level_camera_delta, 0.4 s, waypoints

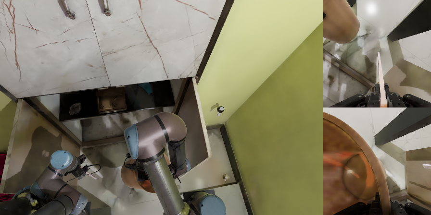R -73 1431 193, -33 95 0, -95 -33 1, 10. L -355 1247 176, -6 100 6, -70 0 -71, 9. Camera 2183, 6 92 39, 100 -7 0

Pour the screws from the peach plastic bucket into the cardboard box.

R480573535512471495490 L500500500500500500491
